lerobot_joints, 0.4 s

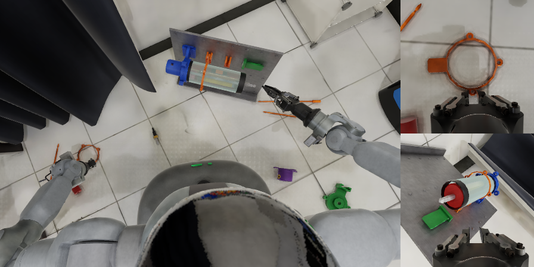R joints 22 3 -101 111 -71 -19 28, 431 -226 414, 70 67 -25, -38 64 66, 18. L joints 77 -32 -4 -74 -94 26 -20, 231 527 14, 16 7 -98, 48 -88 1, 14. Camera 123 19 1268, 18 -1 -98, -6 -100 0
{"right_j1.pos": 21.9, "right_j2.pos": 2.5, "right_j3.pos": -100.7, "right_j4.pos": 110.7, "right_j5.pos": -71.0, "right_j6.pos": -19.2, "right_j7.pos": 27.8, "right_grip.pos": 19, "left_j1.pos": 77.4, "left_j2.pos": -32.0, "left_j3.pos": -3.9, "left_j4.pos": -73.9, "left_j5.pos": -94.5, "left_j6.pos": 25.9, "left_j7.pos": -19.8, "left_grip.pos": 14}

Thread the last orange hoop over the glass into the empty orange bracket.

{"right_j1.pos": 23.9, "right_j2.pos": 5.1, "right_j3.pos": -99.9, "right_j4.pos": 113.4, "right_j5.pos": -71.5, "right_j6.pos": -7.5, "right_j7.pos": 20.7, "right_grip.pos": 20, "left_j1.pos": 85.6, "left_j2.pos": -24.0, "left_j3.pos": -7.6, "left_j4.pos": -85.1, "left_j5.pos": -97.9, "left_j6.pos": 23.0, "left_j7.pos": -20.3, "left_grip.pos": 0}
